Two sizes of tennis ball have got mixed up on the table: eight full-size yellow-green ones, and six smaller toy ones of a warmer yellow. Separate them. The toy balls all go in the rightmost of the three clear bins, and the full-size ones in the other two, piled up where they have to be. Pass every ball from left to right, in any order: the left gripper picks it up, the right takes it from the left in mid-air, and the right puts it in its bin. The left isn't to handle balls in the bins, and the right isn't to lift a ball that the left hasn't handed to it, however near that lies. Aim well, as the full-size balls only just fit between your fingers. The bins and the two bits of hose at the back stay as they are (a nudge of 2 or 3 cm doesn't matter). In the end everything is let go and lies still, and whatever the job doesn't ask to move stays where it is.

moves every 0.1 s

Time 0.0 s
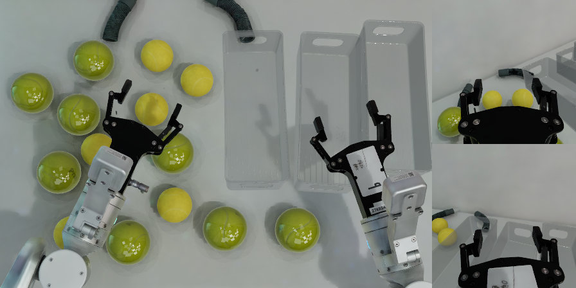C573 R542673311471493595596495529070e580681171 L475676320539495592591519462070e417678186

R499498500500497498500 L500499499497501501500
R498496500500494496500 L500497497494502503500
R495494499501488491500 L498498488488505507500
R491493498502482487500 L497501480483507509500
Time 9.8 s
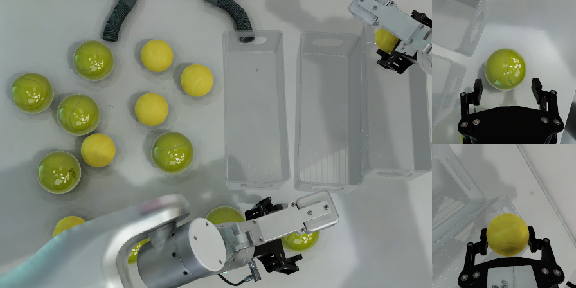C573 R568691350491581559553454571054e588633234 L523698274554581521535501406070e415641233

hold
R502508500 L503506501
R502517499 L507511503
R502528497 L511517502
R500532497 L513520501
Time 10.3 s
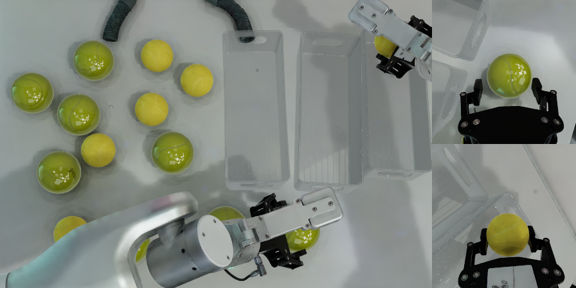C573 R569697351491580559553453571054e587635234 L526703277554581522536501407070e418642233

R500529497 L511518500e511498506
R499524498 L509514500e509496506
R499515499 L505508502
R499509499 L503504501
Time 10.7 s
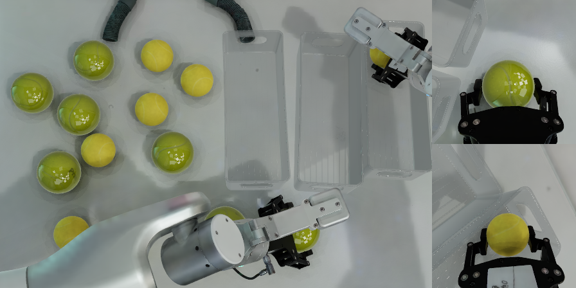C573 R570705350491580559553454571054e584637234 L528708277554581521536501407070e421641235

R499504499500500500514 L502502499500500500480
R498503499500500500509 L502501499500500500480
R499496495500500500506 L502494498499501500486
R500489491 L501487498499501500487
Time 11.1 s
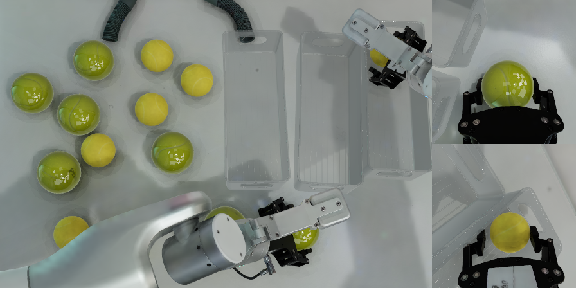C573 R569704349492580559553453571062e587637233 L528707277554582520535500406063e421640235

R501472483500496502507 L499469501498500497487
R499459475500493503507 L497455504497499494488
R491454471502486505506 L481452515493498489490e472475497
R477455470503479508500 L468456521490497485490e464474491
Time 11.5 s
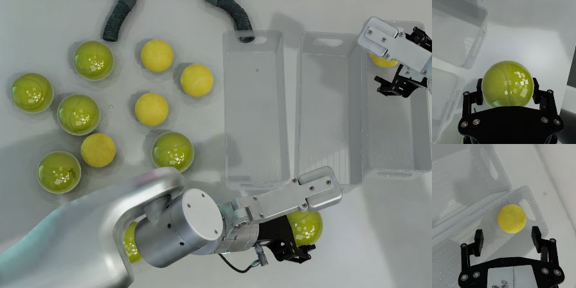C573 R565689339477579557544456578068e600634225 L525691278563576513535487407063e414635234

R467463469503477509500 L453464532490495486490
R461469470502478508500 L452469531489496486490
R454474469502477508500 L451471534489496485490
R453476470502477508500 L450472535490496486490
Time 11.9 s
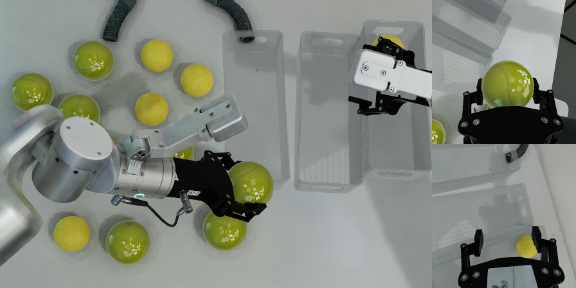C573 R548676327450573547521457588069e606632221 L507679289578562504533464413062e403628230

R453479470502478508500 L454479534491496488490
R452481469502479508500 L460485533492496489490
R450482468502478509500 L473495524495497493490
R447483468501478509500e489509508 L485501517497499497490
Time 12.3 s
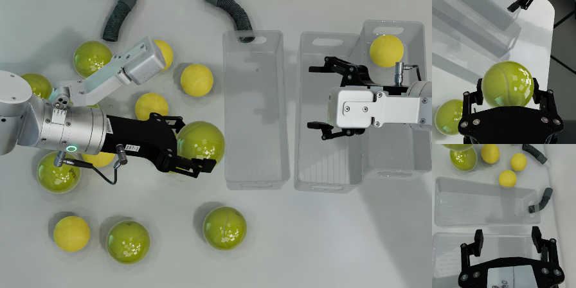C573 R529668314429564530498456590069e605633221 L493674300585552502531452418062e402627229

R446485469501478508500 L496501506
R445487469502478509500 L500501503
R449494474501480508500 L502499499
R453499478501482507500 L502499499
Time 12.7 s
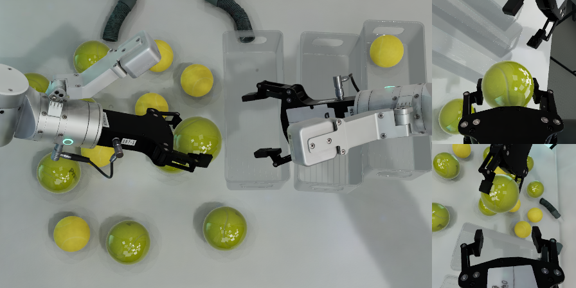C573 R508664302417555508476452584069e598636226 L492674301586551501531451419062e403627230

R465504487501488504500
R477508494500493502500e487497510
R490507498499497501500e495495506
R498503500
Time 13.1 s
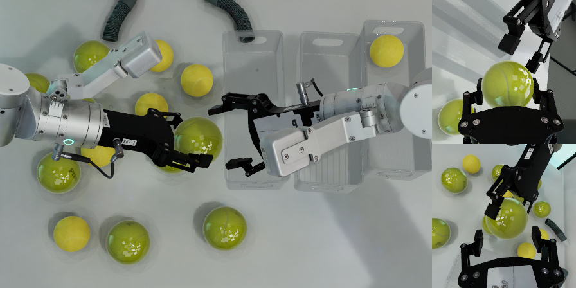C573 R500666300415552500470451582069e593636230 L492674301586551501530451418062e403627231

hold
hold
hold
R494504500
R489508500
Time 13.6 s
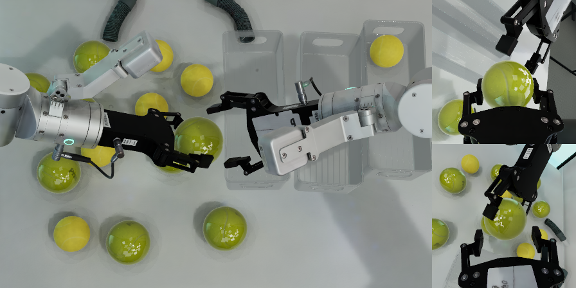C573 R499666300414552500471451582069e592636230 L492674301586551501530451418062e403627231

R483512500
R481515500
R483513499
R487511498e494498504
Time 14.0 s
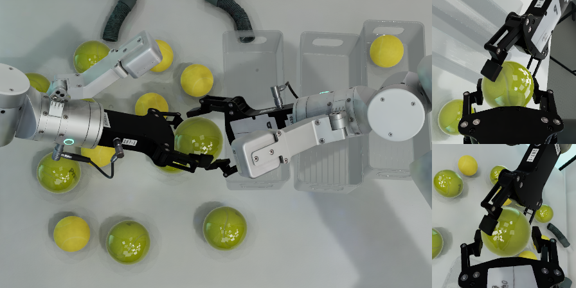C573 R492671300414552500471451582069e588637232 L492674301586551501530451418062e403627231

R492507499e498496503
R496504499
R498501500500500500480
R499501500500500500480
